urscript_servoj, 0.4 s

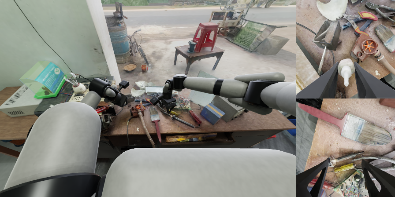R joints -54 24 -68 -82 -17 17 -80, 483 -48 74, -22 1 -97, 85 50 -19, 73. L joints 0 43 -1 -135 28 83 -17, 491 213 125, 42 -23 -88, -48 -88 -1, 32. Torso joints 678. Base. Camera 64 58 606, 69 1 -72, 1 -100 0
servoj([-0.9347, 0.4252, -1.1937, -1.4314, -0.3027, 0.3007, -1.3921]) # right
rq_move(47) # right
servoj([0.0049, 0.7542, -0.0123, -2.3615, 0.4886, 1.4403, -0.2980]) # left
rq_move(163) # left
set_torso([0.678])
set_base([0.000, 0.000, 0.0000])

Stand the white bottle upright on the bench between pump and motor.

servoj([-0.9523, 0.4264, -1.2036, -1.4358, -0.1891, 0.6887, -1.3364]) # right
rq_move(46) # right
servoj([0.1025, 0.8061, -0.0420, -2.2976, 0.5599, 1.2893, -0.1839]) # left
rq_move(178) # left
set_base([0.000, 0.000, 0.0023])
